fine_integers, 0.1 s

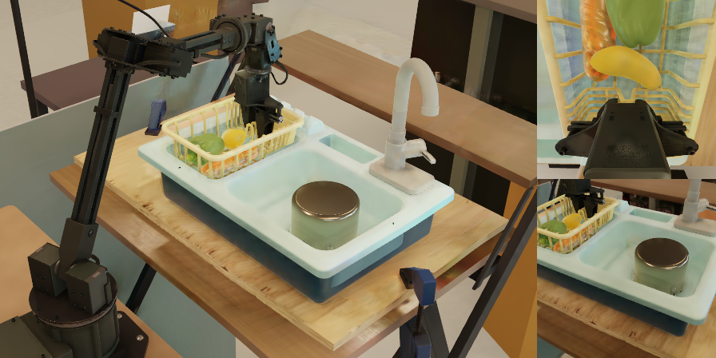R 391 133 94, -1 -1 -100, -4 100 -1, 21. Camera -275 -656 665, 55 63 -54, 76 -65 1
39143,13277,9429,580,-31316,136,2147

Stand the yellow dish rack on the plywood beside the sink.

39118,13282,10044,629,-31519,51,0
